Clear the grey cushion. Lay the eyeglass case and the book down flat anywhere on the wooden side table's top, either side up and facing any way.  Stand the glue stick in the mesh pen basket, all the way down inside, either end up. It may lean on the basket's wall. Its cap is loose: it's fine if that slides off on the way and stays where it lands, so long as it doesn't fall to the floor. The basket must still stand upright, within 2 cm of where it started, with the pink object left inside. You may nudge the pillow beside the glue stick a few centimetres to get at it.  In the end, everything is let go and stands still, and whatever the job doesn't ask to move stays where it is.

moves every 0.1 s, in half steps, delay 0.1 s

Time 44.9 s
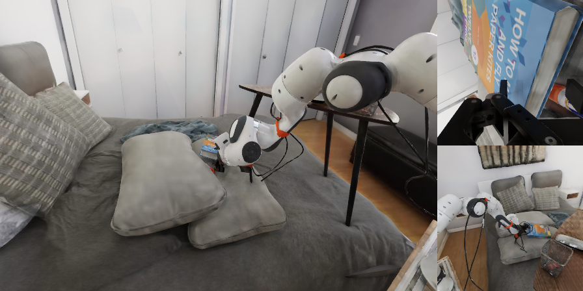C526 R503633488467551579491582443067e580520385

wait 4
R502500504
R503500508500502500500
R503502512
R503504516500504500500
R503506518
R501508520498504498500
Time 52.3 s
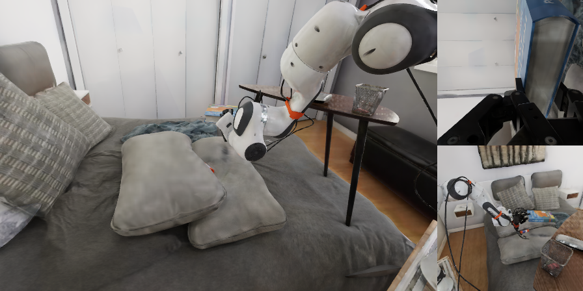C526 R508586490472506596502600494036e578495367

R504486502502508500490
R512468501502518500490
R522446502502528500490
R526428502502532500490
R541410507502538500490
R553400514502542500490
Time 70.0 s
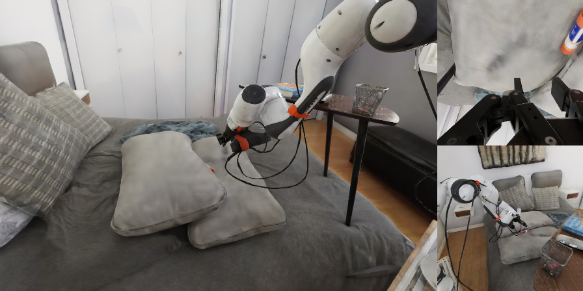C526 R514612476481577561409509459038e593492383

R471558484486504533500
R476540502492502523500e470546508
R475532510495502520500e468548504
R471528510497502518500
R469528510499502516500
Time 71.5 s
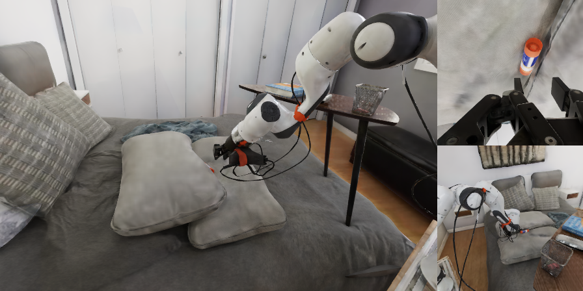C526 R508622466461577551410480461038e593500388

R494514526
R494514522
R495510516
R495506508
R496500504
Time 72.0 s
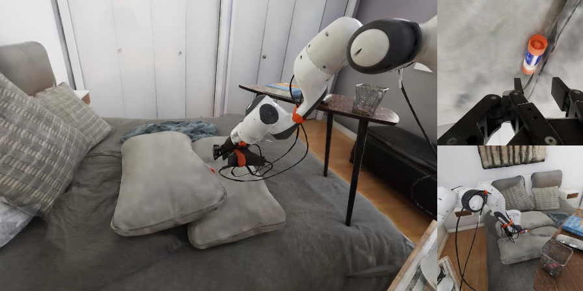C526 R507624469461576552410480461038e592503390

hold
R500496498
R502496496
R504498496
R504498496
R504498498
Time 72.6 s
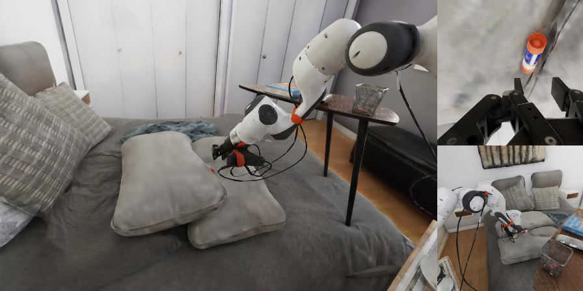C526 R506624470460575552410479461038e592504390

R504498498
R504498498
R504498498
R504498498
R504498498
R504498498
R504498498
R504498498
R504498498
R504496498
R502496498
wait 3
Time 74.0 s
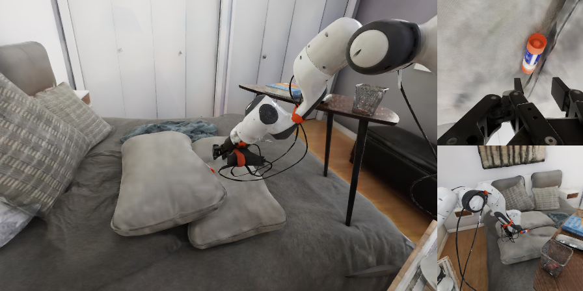C526 R507623469460576552410479461038e592503390

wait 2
R498516498
R498530494
R493548488
R489564487500502500500
R483580483
R479588481
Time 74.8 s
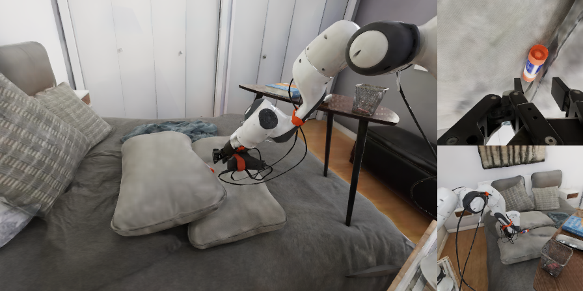C526 R507628467461576552410480462038e592504390

R465570484502502498500
R453548489504500494500
R448528498506498494500e469538490
R446516498507496491500e471532488
R460514507506494494500
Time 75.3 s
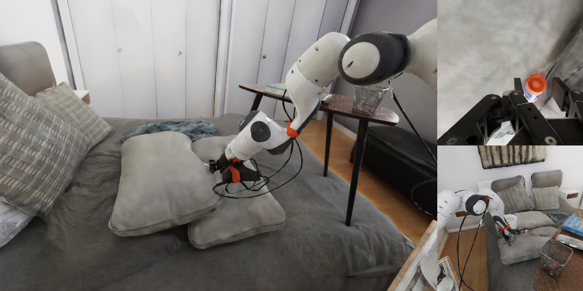C526 R504637463465577553408484464038e589509390

R477516516504494496500
R486520531504496498500
R489522543
R483524547
R477526546
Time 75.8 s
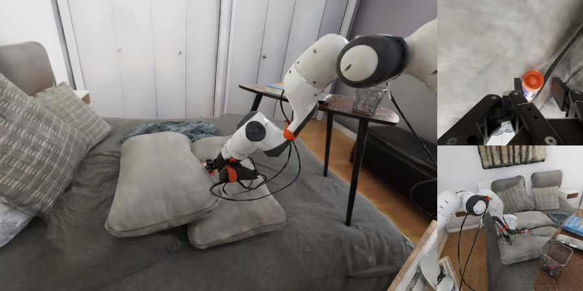C526 R503637465467577555408487463038e588511389

R473526538
R472526528498494502500
R474524524498494502500
R474522524498494502500
R474520524500494502500
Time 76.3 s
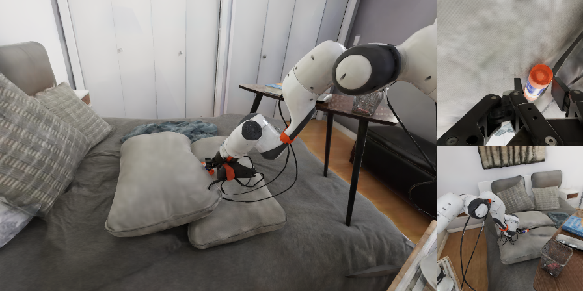C526 R502638470468577555408487464038e588515391

R474520526500494502500
R474520524500494502500
R477520520498494502500
R479518513498494502500
R481518509498494504500
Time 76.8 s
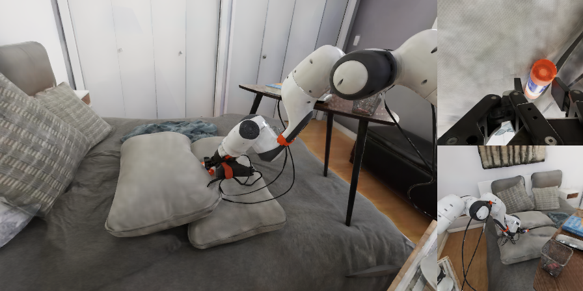C526 R500639473468577555408488463038e588518392

R482516507498494504500
R482516507500494502500
R482514507
R484512507
R486508505
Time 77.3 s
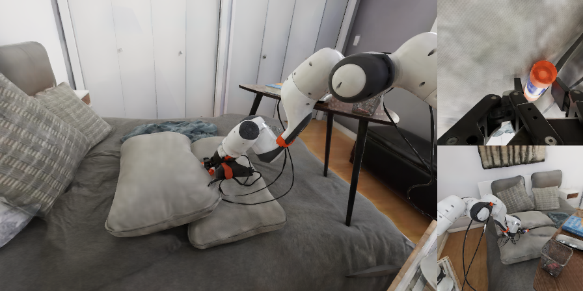C526 R499640474467577555408487462038e588520393

R488506501
R492502499
R494500496
R496498494
R498498496
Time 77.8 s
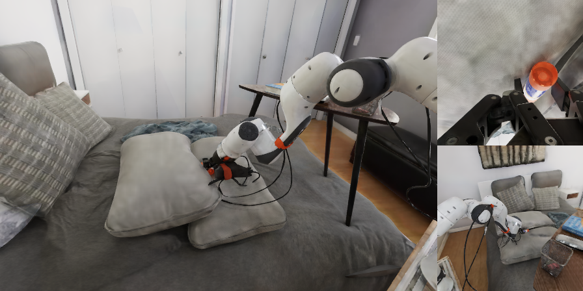C526 R498641475465576554409487461038e588522393

hold
hold
hold
R502498498500500500462
R502498498500500500462
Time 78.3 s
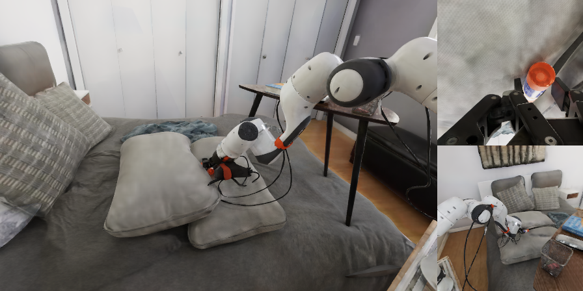C526 R498641475465576554409486461037e588522393

R502498500500500500466
R502498500500502500474
R502498500500502500474
R502500500500502500474
R502498500
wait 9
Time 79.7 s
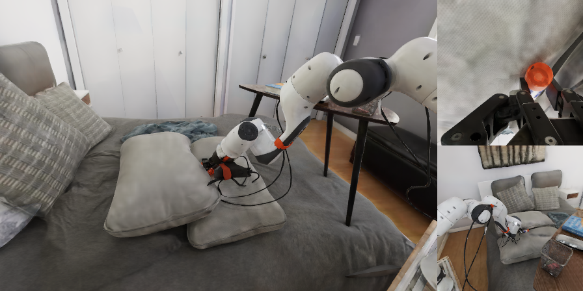C526 R498641475465576554409486461026e588522393

hold
hold
hold
hold
hold
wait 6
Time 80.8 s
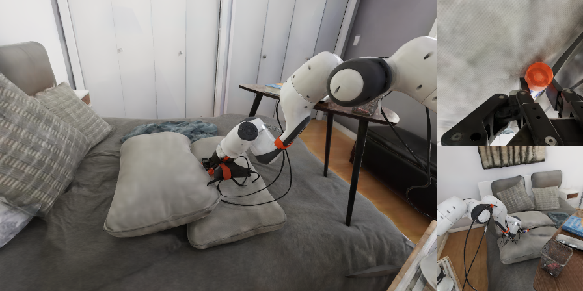C526 R498641474465576554409486462026e588522393

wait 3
R504492500
R506484500498498498490
R508472499494498496490
R512462499489498493490
R514460499481496487490
R516468497481496487490
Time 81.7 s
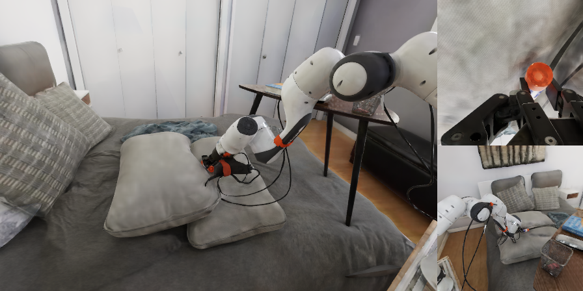C526 R498637474467579552408486463026e590519394

R520466493471494482490
R521466491464492476490
R521460491456490475490
R524448492454488475490
R526442496454488475490
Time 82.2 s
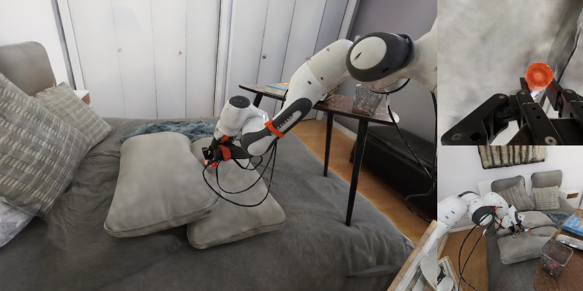C526 R501630472481593532407493465026e600512399

R542420505462488477490
R553402510469486480490
R569386513477484484490
R581376516481482487490
R591370514485482489490
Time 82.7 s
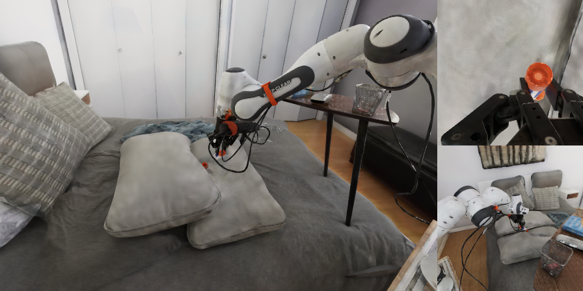C526 R510615470493599513409499459026e607506400

R597370509487482491490e559408478
R600370503489482491490e556406470
R600368501489480489490
R600366499489480489490
R598364499489480489490
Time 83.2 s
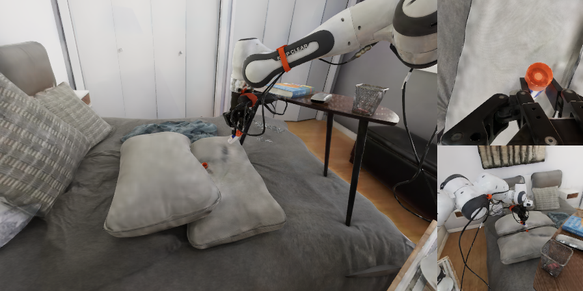C526 R526592470501600505414504450026e616492397

R598366501489482491490
R596366503489482491490
R597368505489480493490
R595368506489480493490
R599372509489480493490e525454460
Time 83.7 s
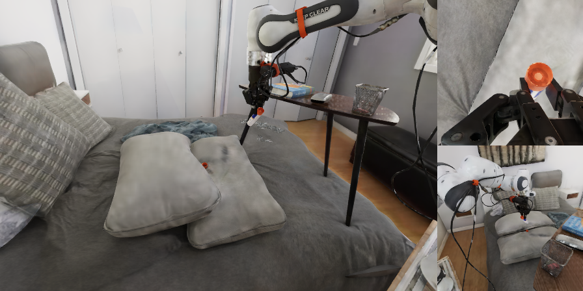C526 R544568469511599500420509440026e623480390

R601372511487478491490e520462465
R603376517487478491490
R606378521487476491490
R612386524485476491490
R616394528483474491490
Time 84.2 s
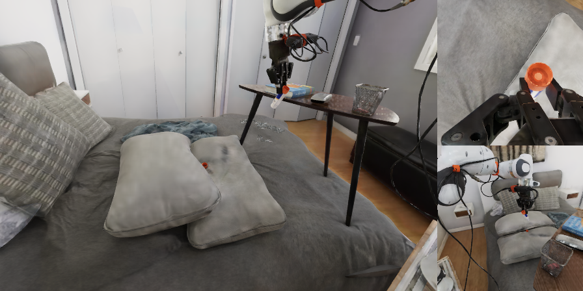C526 R564547468523597495430513430026e627472382

R606410531485476493490
R597426533488476495490
R591436534489478493490
R564454532492482497490
R566458534492484497490
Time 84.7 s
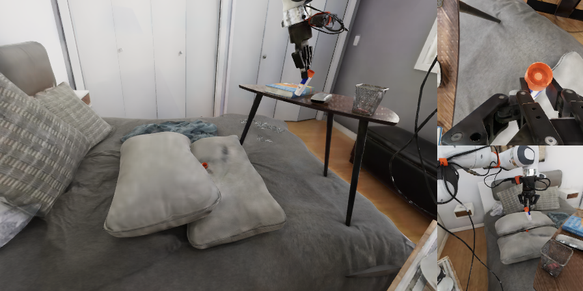C526 R583533469533594490440513421026e629470380

R575456535492482495490
R589452536491480493490
R569460535494484496490
R573460535494482496490
R579462535492480495490
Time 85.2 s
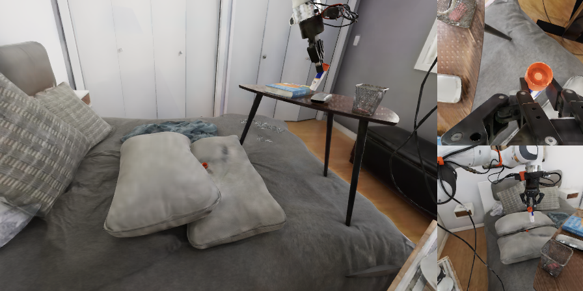C526 R595528471541591488449512415026e630469380

R593460536489478493490
R572466533492484497490
R577468535492484497490
R583468534492480495490e508500499
R595466536489478493490e510496497
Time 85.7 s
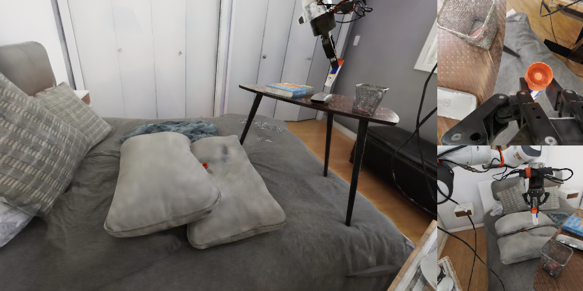C526 R609523473548587488458511410026e632469379

R574472531494482494490
R576472529493482492490
R580472529491478491490
R588472528491478489490
R576476525491482491490
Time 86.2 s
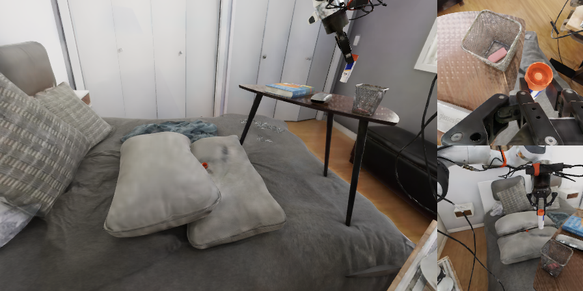C526 R623519476555582488468508406026e633468378

R570480523493484492490
R564482522494484494490
R558482522494484496490
R554484522496486496490
R546486523498486498490
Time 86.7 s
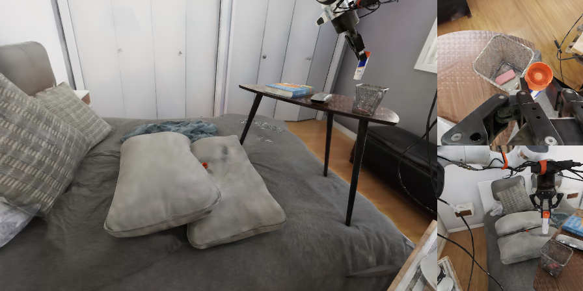C526 R633516477561578488475505403026e635467377

R540490523498488498490
R534490526498488500490
R532492528500488500490
R532492528500488500490
R534492528500488500490
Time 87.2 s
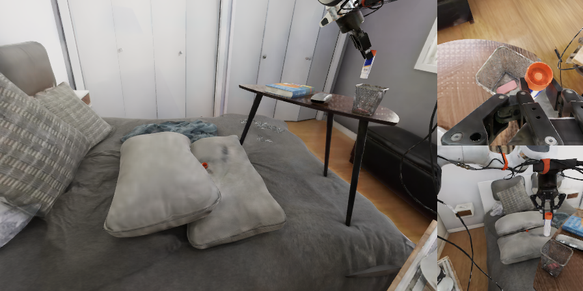C526 R638514477564576488478503403026e636466376

R528492526500490502490
R522494527500490504490
R518494525502492504490
R516496525502492504490
R514496525502492504490
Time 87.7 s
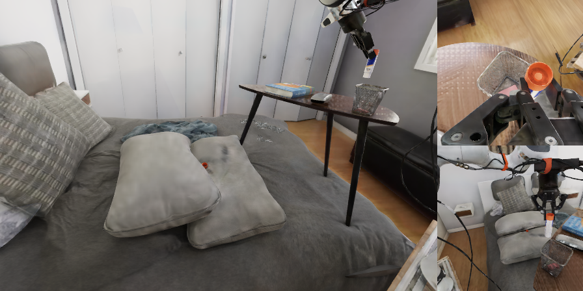C526 R640514478565575488480503402026e636466376

R514496525502492504490
R513496521502494504490
R509498513
R503498508
R496498502
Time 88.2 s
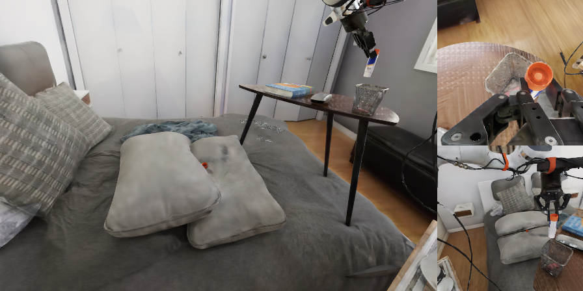C526 R643514480564576491483504402026e637465375

R494500500
R494500500
hold
hold
hold
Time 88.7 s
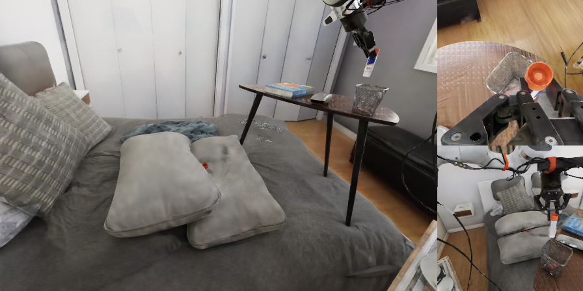C526 R642513481564576492483504401026e637465375

hold
R516504501
R532508504
R554514504
R571520505
R582530502
R586538500
R568550495
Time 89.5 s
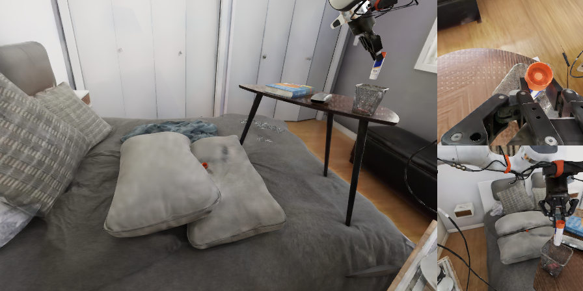C526 R652516483564577492482504402026e640465375

R545558491
R523566490
R509568489
R505570490
R503572490
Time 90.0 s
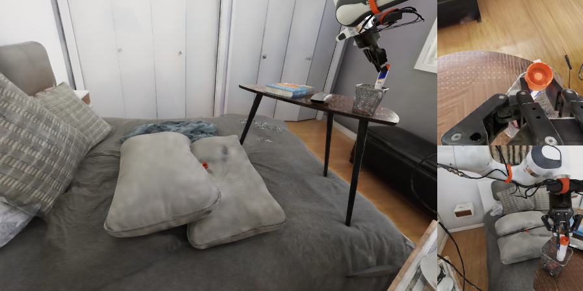C526 R659527484564577492484502401026e643465374

R505568492
R506562494
R506552496
R506538498
R506534500
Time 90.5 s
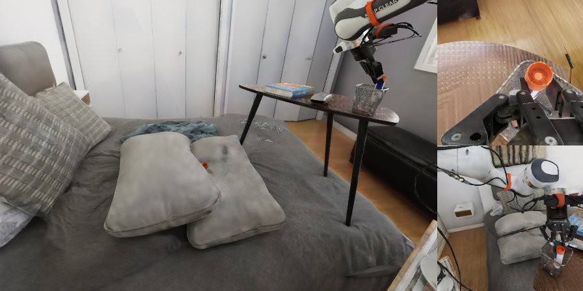C526 R659538483564577492485502401026e643465374

R506530502
R504530502
R504532502
R504532502
R504532502
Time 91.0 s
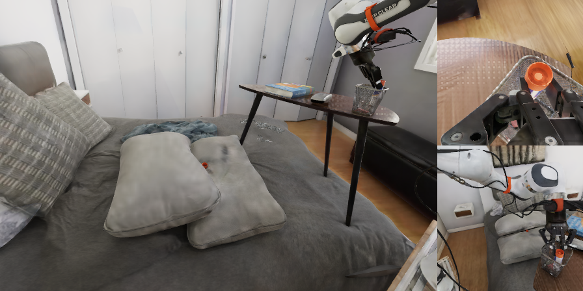C526 R660542482564576492485502401026e644465375

R504530502
R504524502
R504518502
R504514502
R504512502
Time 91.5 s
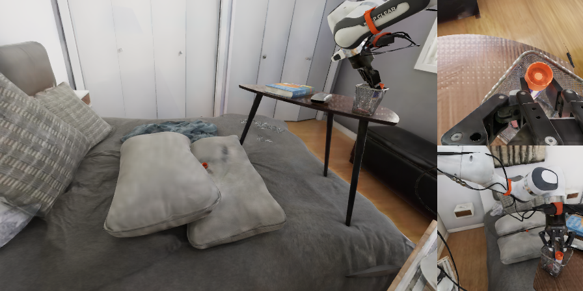C526 R660544483564576492485502401026e644465375

R504510502
R502506502
hold
hold
hold
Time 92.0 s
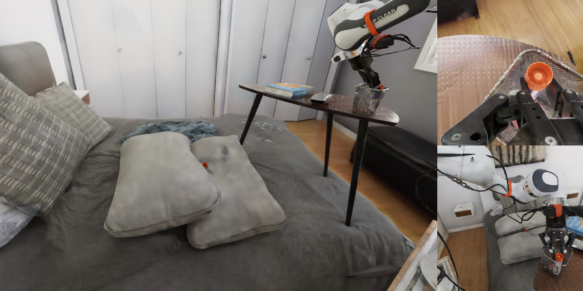C526 R660546483564576492483504402026e644466376

R500498500500500500514
R500498500500500500507
R500500500500500500507
hold
hold
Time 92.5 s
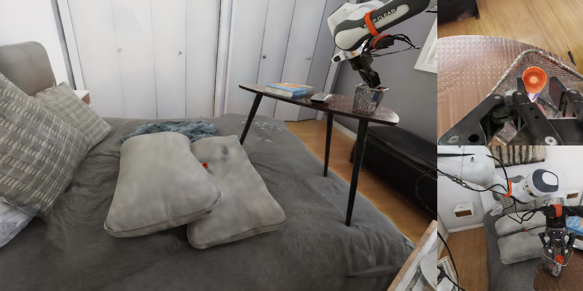C526 R660546483564576492483504402033e644466376

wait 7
R496486500
R492474501
R486456501
R482440499
R471420488
R464406476
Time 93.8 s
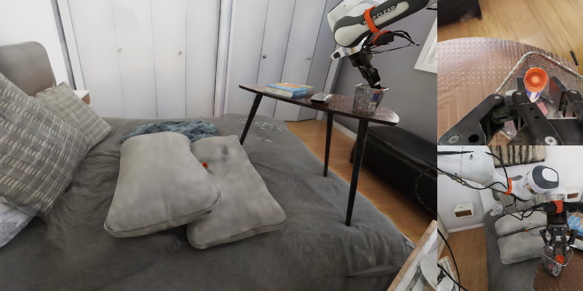C526 R659541484564576493483506402033e643465375

R451392459494500500540
R442386446492500503540
R435384436492498505540
R433384432492498505540
R454418447492498505532
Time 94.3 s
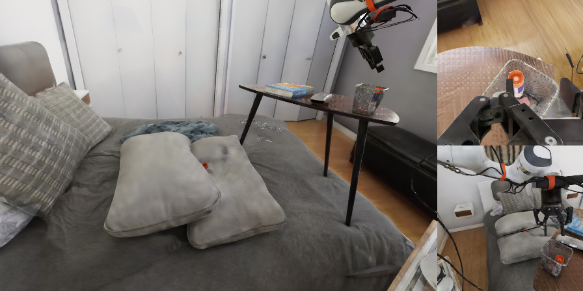C526 R651523478566575493482507402060e640462370

R473452464492498505523
R489482479492498505513
R497498486490500505500
R497502488490500505500
R497502488490500505500
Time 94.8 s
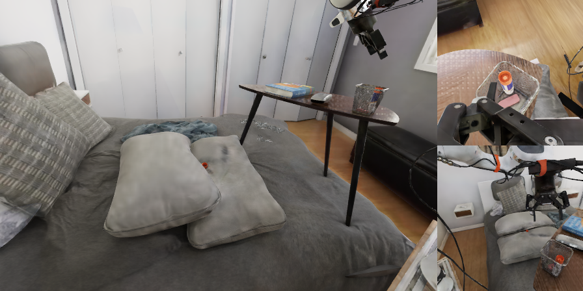C526 R646514474566575494483507402088e637460366

R495500492492500505500
R498498496
hold
hold
hold
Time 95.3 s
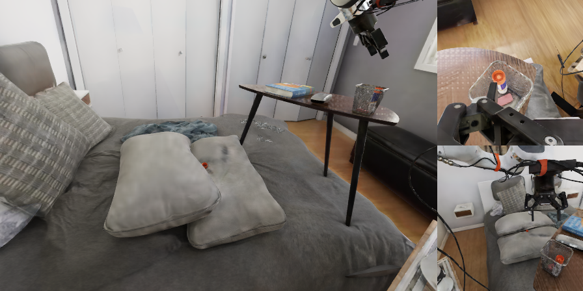C526 R646514473565576491483503402088e638460366

hold
hold
hold
hold
hold
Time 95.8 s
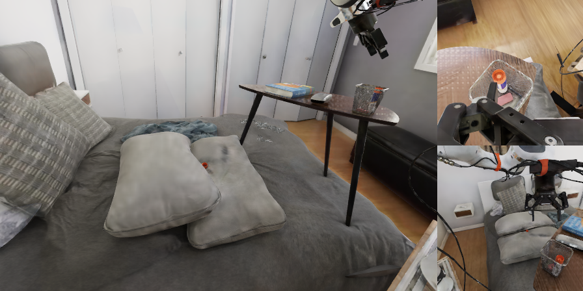C526 R646514473564576491483503402088e638461367

hold
hold
hold
hold
hold
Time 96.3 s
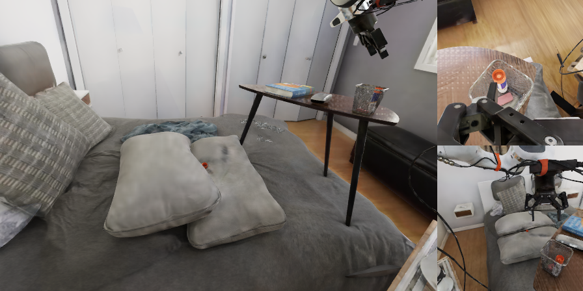C526 R646514473564576491483503402088e638461367

hold
hold
hold
hold
hold
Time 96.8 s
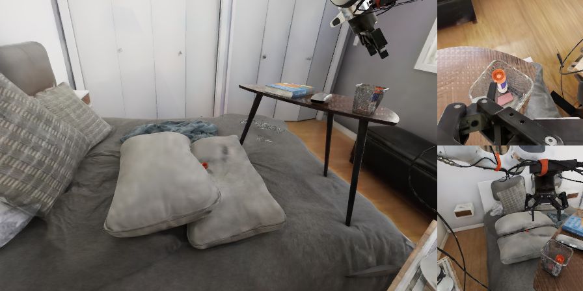C526 R646514473564576491483503402088e638461367

done
